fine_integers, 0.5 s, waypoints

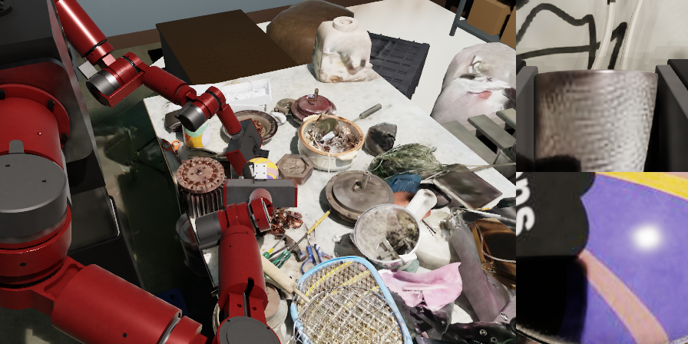R 415 -175 169, 34 76 -55, 91 -41 0, 78. L 496 -1 19, 36 -26 -90, -59 -81 0, 27. Camera 131 -800 849, 30 67 -68, 91 -41 0
41461,-17481,16864,-20059,-12955,-10732,7800,49554,-96,1947,27891,-9056,6479,2724

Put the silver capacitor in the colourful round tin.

41472,-17482,16871,-20062,-12968,-10735,7527,49422,132,4551,27893,-9062,6485,2372
